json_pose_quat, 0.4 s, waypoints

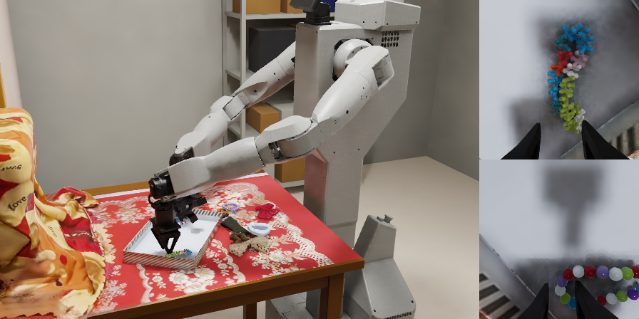R 611 16 26, -1 0 -100, 89 45 -1, 23. L 721 237 39, -2 1 -100, -16 99 1, 35. Camera 1008 1700 875, -32 -88 -34, -94 34 0
{"right": {"position": [0.611, 0.016, 0.026], "rotation": [0.005, -0.523, -0.853, 0.005], "gripper": 0.023}, "left": {"position": [0.721, 0.237, 0.039], "rotation": [0.009, 0.083, -0.997, -0.006], "gripper": 0.035}}

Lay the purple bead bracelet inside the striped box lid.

{"right": {"position": [0.584, 0.004, 0.077], "rotation": [0.003, -0.533, -0.846, 0.001], "gripper": 0.024}, "left": {"position": [0.663, 0.235, 0.091], "rotation": [-0.001, 0.012, -1.000, -0.002], "gripper": 0.082}}
